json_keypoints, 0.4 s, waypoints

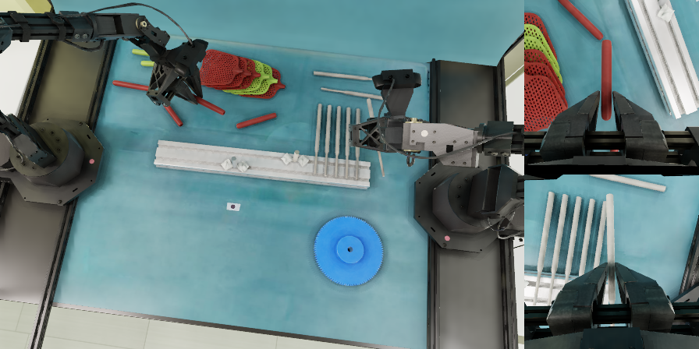R 122 -251 103, 41 3 -91, 16 -99 3, 8. L 172 159 81, -24 -50 -83, -93 37 4, 12. Camera -239 -27 897, 29 2 -96, 11 -99 1
{"right": {"points": [72.3, -254.8, 212.4, 119.7, -236.8, 102.7, 124.2, -264.7, 103.7]}, "left": {"points": [200.7, 219.1, 180.5, 157.3, 164.9, 81.4, 187.0, 153.2, 80.0]}}

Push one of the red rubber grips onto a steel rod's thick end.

{"right": {"points": [32.2, -242.4, 246.0, 78.1, -212.3, 138.8, 86.6, -230.5, 139.2]}, "left": {"points": [144.4, 211.0, 233.9, 118.1, 148.0, 134.7, 137.5, 143.6, 134.3]}}
